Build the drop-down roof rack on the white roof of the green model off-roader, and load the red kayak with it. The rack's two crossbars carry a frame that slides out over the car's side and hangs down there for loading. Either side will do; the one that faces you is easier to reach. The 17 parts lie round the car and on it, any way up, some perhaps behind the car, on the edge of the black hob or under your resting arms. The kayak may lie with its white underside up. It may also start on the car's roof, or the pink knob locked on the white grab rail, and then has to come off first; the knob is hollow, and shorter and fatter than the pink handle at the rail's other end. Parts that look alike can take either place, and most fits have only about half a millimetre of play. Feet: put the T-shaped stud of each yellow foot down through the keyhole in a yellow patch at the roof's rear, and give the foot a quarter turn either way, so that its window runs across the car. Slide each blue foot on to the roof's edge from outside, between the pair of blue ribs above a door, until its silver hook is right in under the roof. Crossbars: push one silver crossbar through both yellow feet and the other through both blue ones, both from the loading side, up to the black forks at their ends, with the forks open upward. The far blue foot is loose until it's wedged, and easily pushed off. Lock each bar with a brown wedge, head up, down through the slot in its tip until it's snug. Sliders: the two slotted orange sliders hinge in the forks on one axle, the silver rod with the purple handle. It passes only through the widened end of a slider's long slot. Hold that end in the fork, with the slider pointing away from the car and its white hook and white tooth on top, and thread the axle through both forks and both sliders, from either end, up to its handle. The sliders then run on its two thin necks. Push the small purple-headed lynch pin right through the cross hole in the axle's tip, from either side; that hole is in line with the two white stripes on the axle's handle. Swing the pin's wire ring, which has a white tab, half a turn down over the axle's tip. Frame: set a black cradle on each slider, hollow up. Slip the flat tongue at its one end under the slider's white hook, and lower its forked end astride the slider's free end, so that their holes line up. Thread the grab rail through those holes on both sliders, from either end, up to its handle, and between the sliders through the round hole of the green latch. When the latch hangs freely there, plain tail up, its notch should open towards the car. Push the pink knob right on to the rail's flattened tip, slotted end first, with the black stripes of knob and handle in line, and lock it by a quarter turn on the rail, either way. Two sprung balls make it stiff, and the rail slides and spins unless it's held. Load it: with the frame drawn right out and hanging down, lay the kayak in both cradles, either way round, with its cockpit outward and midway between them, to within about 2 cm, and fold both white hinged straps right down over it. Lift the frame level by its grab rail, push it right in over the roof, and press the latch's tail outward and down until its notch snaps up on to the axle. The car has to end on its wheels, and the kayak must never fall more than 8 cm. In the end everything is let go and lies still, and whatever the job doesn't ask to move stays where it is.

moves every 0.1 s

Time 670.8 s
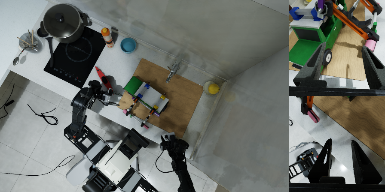C581 R532832240470574560595521522030 L465833296594529480472526408057

R516481487503516494500 L499488514496484500500
R516481487503516495500 L499490514495484501500
R516482487503517495500 L499490513495484501500
R516482487503517494500 L499489512496484500500
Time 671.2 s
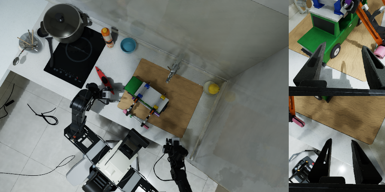C581 R540826235493574567599512497030 L464831303595532501496515401057

R515483487503516494500 L498490512496485500500
R515483487503516495500 L498490512496485500500
R515483487503516495500 L498491512495485501500
R516483488503516495500 L498491511495485501500
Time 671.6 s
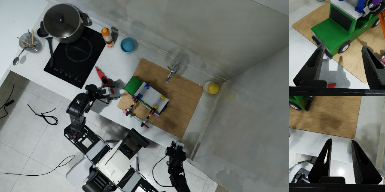C581 R548820230518572567596503471030 L462830309591537522521505402057

R507490492502508498500 L498489512496485500500
R500496497 L498490512496485500500
R498499499 L497491512496485500500
L497491511496485500500
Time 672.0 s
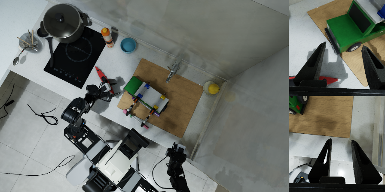C581 R551817229525570567593501464030 L459830316579544542548497412057

R498500499 L497491512496485500500
L497491512495485499500
L496492512495485499500
L496493512495485500500
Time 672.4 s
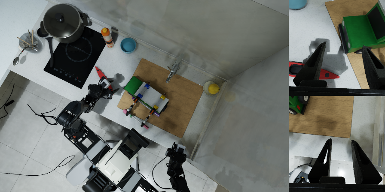C581 R550817228525570567593501464030 L455830321566551556568491428057

L496494512495485500500
L496494512495485500500
L495495512495485500500
L495496512495485500500
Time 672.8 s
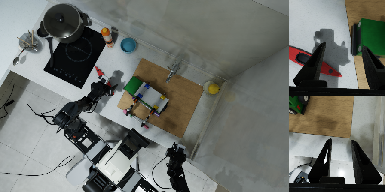C581 R550817228525570567593501464030 L452831326551558564583488445057

L495497512494484500500
L495498512494484501500
L495498512494485501500
L495500511494485500500
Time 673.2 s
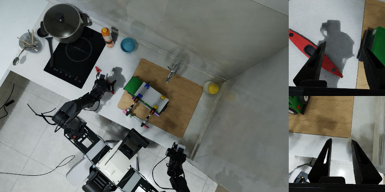C581 R550817228525570567593501464030 L447832331530566568595486472057

L493501512494484501500
L492503511494484501500
L492504511494483501500
L492505511493483501500
